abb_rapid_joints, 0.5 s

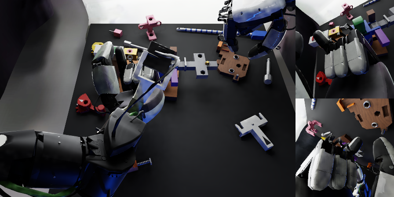R joints -18 -77 111 -98 56 16, 519 -170 70, -44 28 -86, -54 -84 1, 21, tips 40 95 67, 43 49 71, 23 74 4, 38 72 -9, 49 71 -26. L joints 40 -78 50 -82 -57 -73, 472 103 138, 78 61 15, 49 -44 -75, 18, tips 34 -95 73, 34 -49 74, 17 -76 7, 31 -76 -4, 42 -80 -24. Camera 138 46 463, 56 0 -83, -4 -100 -3
T_ROB_R: MoveAbsJ [-18.1,-77.4,110.6,-98.2,55.8,16.0], vmax, fine, tool0;
T_ROB_R: g_MoveTo 21.0;
T_ROB_R: Set_thumb [40.1,95.3,66.7];
T_ROB_R: Set_index [42.9,48.7,71.4];
T_ROB_R: Set_middle [23.0,74.3,4.5];
T_ROB_R: Set_ring [38.0,71.8,-9.5];
T_ROB_R: Set_little [49.4,70.5,-26.0];
T_ROB_L: MoveAbsJ [39.5,-77.6,50.3,-81.8,-56.5,-72.8], vmax, fine, tool0;
T_ROB_L: g_MoveTo 18.4;
T_ROB_L: Set_thumb [34.2,-95.0,73.2];
T_ROB_L: Set_index [34.5,-48.9,74.3];
T_ROB_L: Set_middle [17.2,-76.4,7.4];
T_ROB_L: Set_ring [31.0,-75.6,-3.8];
T_ROB_L: Set_little [42.3,-79.5,-24.2];

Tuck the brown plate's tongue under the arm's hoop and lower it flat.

T_ROB_R: MoveAbsJ [-21.6,-78.9,112.9,-95.3,59.9,9.7], vmax, fine, tool0;
T_ROB_R: g_MoveTo 26.8;
T_ROB_R: Set_thumb [40.1,94.9,66.6];
T_ROB_R: Set_index [42.9,49.2,71.2];
T_ROB_L: g_MoveTo 24.3;
T_ROB_L: Set_thumb [34.3,-94.4,73.0];
T_ROB_L: Set_index [34.5,-49.0,74.3];
